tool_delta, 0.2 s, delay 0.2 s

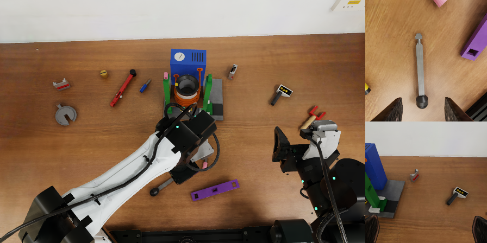R 266 519 185, -5 35 94, 100 0 5, 79. L -7 670 123, 0 100 -7, 57 -6 -82, 41. Camera 787, 1 93 37, 100 -1 0

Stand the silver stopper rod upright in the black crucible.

R497500503500498500499 L493498517506496499499
